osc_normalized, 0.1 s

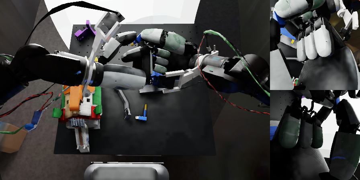R 469 -3 266, 67 62 40, -27 -30 91, 10, tips 40 89 66, 43 56 73, 23 76 1, 39 72 -12, 53 71 -25. L 453 12 266, 86 -14 -50, -40 -79 -47, 11, tips 34 -91 74, 36 -58 79, 15 -76 10, 30 -76 -4, 44 -76 -15. Camera 144 0 700, 39 3 -92, 2 -100 -3

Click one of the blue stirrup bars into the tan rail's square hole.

[0.000, 0.000, 0.000, 0.000, 0.000, 0.000, 0.50, 0.000, 0.000, 0.000, 0.000, 0.000, 0.000, 0.000, 0.000, 0.000, 0.000, 0.000, 0.000, 0.000, 0.000, 0.000, 0.000, 0.000, 0.000, 0.000, 0.000, 0.000, 1.00, 0.000, 0.000, 0.000, 0.000, 0.000, 0.000, 0.000, 0.000, 0.000, 0.000, 0.000, 0.000, 0.000, 0.000, 0.000]
